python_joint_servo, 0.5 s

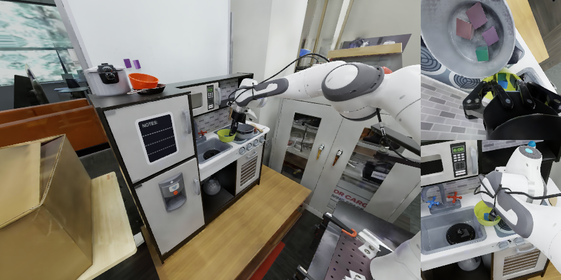R joints -40 64 39 -59 -21 120 -54, 781 -200 36, 18 22 -96, -66 75 4, 44. Camera 204 456 479, 67 -56 -48, -66 -75 -5
arm.servo_j([-0.700, 1.109, 0.677, -1.035, -0.373, 2.098, -0.949])
arm.gripper.move(0.044)

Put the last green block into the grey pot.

arm.servo_j([-0.702, 1.107, 0.670, -1.059, -0.382, 2.138, -0.949])
